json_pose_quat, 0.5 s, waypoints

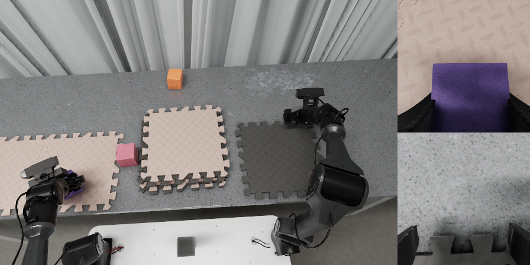R 404 -432 44, 58 -2 -81, -4 -100 0, 87. L 193 390 52, 51 22 -83, 41 -91 0, 55. Camera -104 -34 795, 52 -2 -85, -7 -100 -2
{"right": {"position": [0.404, -0.432, 0.044], "rotation": [0.004, 0.952, -0.018, 0.307], "gripper": 0.087}, "left": {"position": [0.193, 0.390, 0.052], "rotation": [0.058, -0.936, -0.199, -0.284], "gripper": 0.055}}

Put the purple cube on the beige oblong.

{"left": {"position": [0.195, 0.390, 0.046], "rotation": [0.056, -0.935, -0.198, -0.289], "gripper": 0.100}}
